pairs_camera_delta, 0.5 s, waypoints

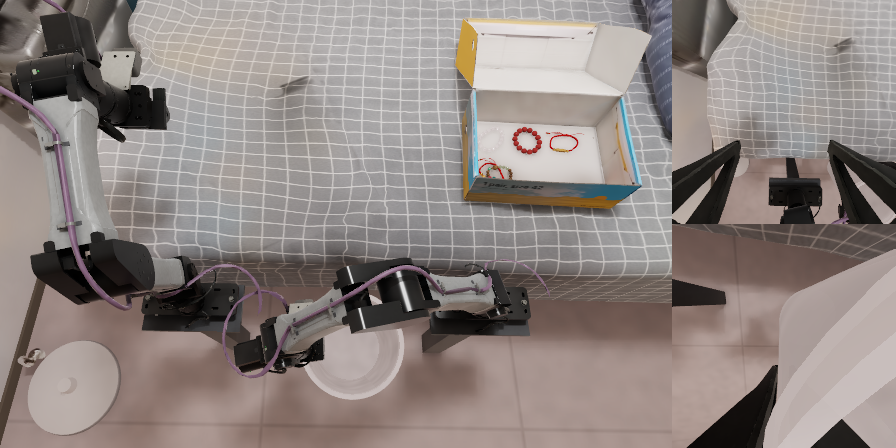R -65 279 992, 15 28 95, 99 -9 -12, 10. L -354 -196 782, 0 -7 100, 100 -1 0, 90. Camera 1470, 0 -39 -92

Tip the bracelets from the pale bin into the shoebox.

R: position x=+30 y=+33 z=+80 rotation rx=-0.5 ry=+7.2 rz=-10.6 grip=-10 | L: position x=+0 y=+0 z=+0
